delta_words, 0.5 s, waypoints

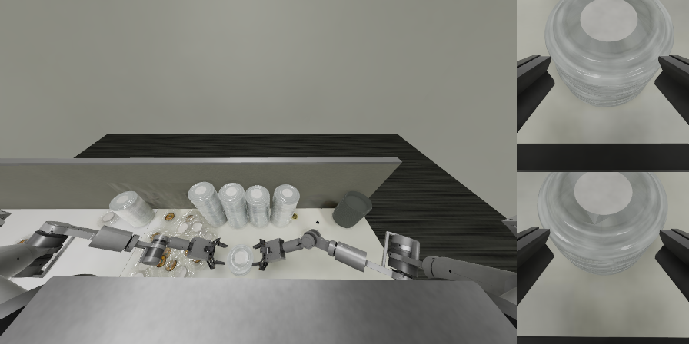R -26 905 237, -69 72 3, 2 -1 100, 74. L -189 907 243, 70 71 1, 0 2 -100, 74. Base. Camera 1042, 0 71 71, 100 0 0

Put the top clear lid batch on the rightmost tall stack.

R left 2 down 36 near 3 tipaway 2 cw 3 tipright 6 L down 36 away 1 tipaway 2 ccw 3 tipleft 2 B500500500
